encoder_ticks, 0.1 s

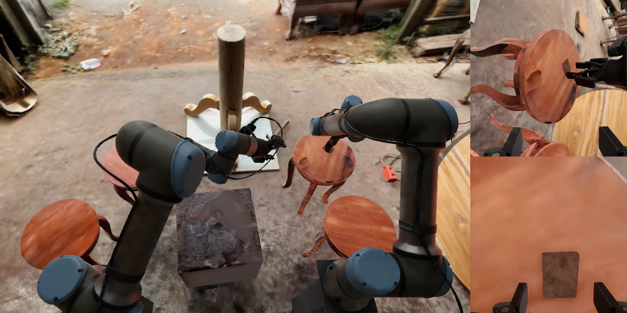R joints -91 -144 -89 -38 90 -48, 671 -549 475, 0 0 -100, 73 -69 0, 64. L joints -123 -140 -96 11 62 -66, 519 -237 659, 30 -73 -62, 24 -57 79, 73. Camera -161 -12 1646, 55 -4 -83, -3 -100 3
1010,406,1035,1614,3069,1501,64,654,451,951,2176,2755,1296,73

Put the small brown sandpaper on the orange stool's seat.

1012,397,1043,1613,3069,1503,64,654,451,951,2176,2755,1296,72
